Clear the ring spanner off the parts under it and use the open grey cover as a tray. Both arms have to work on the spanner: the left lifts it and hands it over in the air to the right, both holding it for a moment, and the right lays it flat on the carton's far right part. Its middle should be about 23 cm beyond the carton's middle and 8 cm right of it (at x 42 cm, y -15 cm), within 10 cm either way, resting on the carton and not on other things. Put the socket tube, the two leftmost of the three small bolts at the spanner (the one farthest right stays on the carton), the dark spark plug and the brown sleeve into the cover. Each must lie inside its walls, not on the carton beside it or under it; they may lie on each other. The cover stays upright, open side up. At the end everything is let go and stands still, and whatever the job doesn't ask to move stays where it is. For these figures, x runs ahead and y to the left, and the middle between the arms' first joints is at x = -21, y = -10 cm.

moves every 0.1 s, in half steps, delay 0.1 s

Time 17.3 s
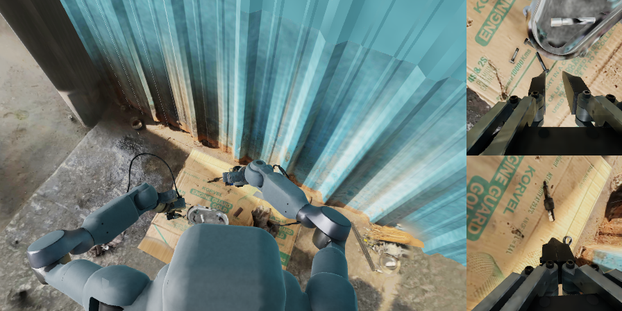C562 R503844402466588533485460591000e580743312 L448848359532594509529500404021e380730287

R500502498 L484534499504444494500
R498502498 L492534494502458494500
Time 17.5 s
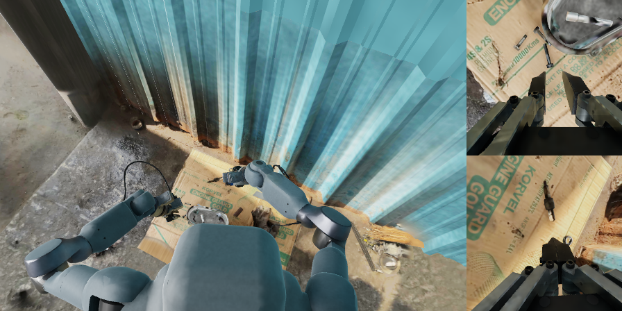C562 R503844402466588533485460590000e580743312 L445851359531594517548501412021e380733282

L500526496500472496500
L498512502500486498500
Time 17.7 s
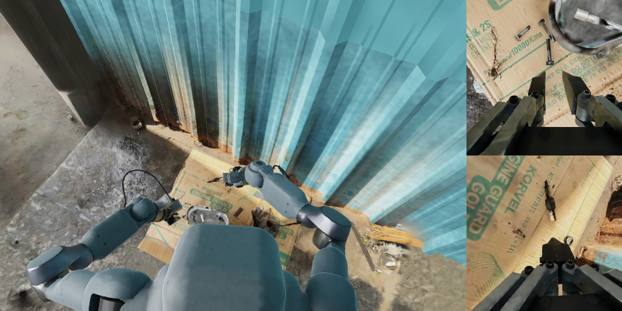C562 R503845402466588533485460591000e580743312 L445854358530593522559500420021e381735278

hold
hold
